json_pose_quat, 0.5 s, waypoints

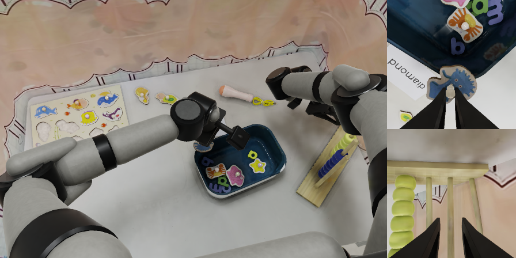R 363 -422 87, -52 -56 -65, 72 -70 3, 24. L 375 -40 113, 0 1 -100, -74 68 1, 10. Camera 19 69 871, 45 -11 -88, -23 -97 0
{"right": {"position": [0.363, -0.422, 0.087], "rotation": [0.176, 0.839, 0.346, -0.380], "gripper": 0.024}, "left": {"position": [0.375, -0.040, 0.113], "rotation": [0.001, -0.403, 0.915, 0.005], "gripper": 0.010}}

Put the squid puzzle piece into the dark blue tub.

{"right": {"gripper": 0.025}, "left": {"position": [0.335, -0.144, 0.074], "rotation": [0.001, -0.350, 0.937, -0.003], "gripper": 0.005}}
